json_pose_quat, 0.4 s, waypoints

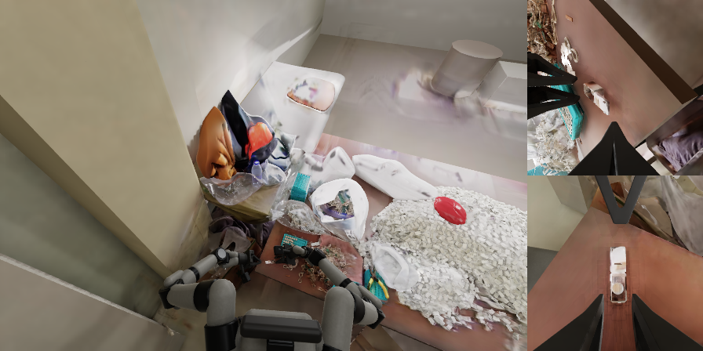R 370 -3 31, -13 70 -70, 98 18 0, 23. L 357 87 27, 14 -81 -57, -9 57 -82, 0. Camera -72 33 1257, 63 4 -77, 6 -100 0
{"right": {"position": [0.370, -0.003, 0.031], "rotation": [0.296, -0.593, -0.707, -0.245], "gripper": 0.023}, "left": {"position": [0.357, 0.087, 0.027], "rotation": [0.043, -0.073, 0.884, -0.460], "gripper": 0.000}}

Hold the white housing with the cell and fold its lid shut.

{"right": {"position": [0.371, -0.002, 0.017], "rotation": [0.293, -0.591, -0.710, -0.245], "gripper": 0.024}, "left": {"position": [0.357, 0.086, 0.028]}}
